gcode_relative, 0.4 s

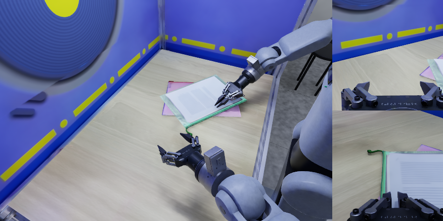R 359 -204 40, 42 73 -55, 87 -50 0, 11. L 413 135 136, 84 -42 -34, -44 -90 0, 88. Camera 213 483 685, 36 -60 -72, -86 -51 -1

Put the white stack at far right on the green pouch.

T1 G91 G1 X-9.8 Y-16.3 Z53.3 A-0.1 B0.2 C0.2 S40.1
T2 G91 G1 X0.0 Y0.0 Z0.0 A0.0 B0.0 C0.0 S88.4
